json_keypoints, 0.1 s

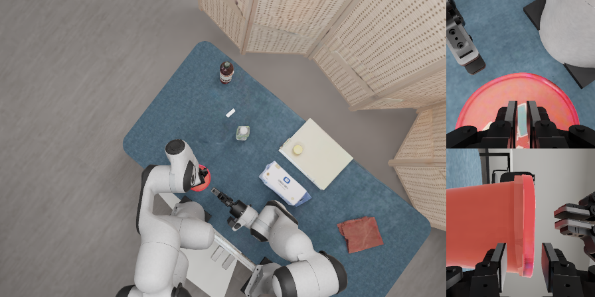R 180 228 119, 2 100 2, 0 -2 100, 28. L 172 322 178, -25 -37 -89, -83 55 1, 9. Camera 312 287 1433, 4 2 -100, 60 -80 0
{"right": {"points": [178.0, 108.5, 116.5, 180.4, 228.9, 95.0, 180.4, 227.9, 142.9]}, "left": {"points": [202.6, 366.4, 284.8, 160.4, 329.9, 177.6, 184.5, 314.0, 177.5]}}

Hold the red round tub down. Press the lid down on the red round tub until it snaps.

{"right": {"points": [178.0, 108.5, 116.4, 180.5, 229.0, 94.7, 180.5, 228.0, 142.9]}, "left": {"points": [201.1, 363.2, 274.2, 159.1, 326.5, 167.0, 183.3, 310.6, 166.9]}}
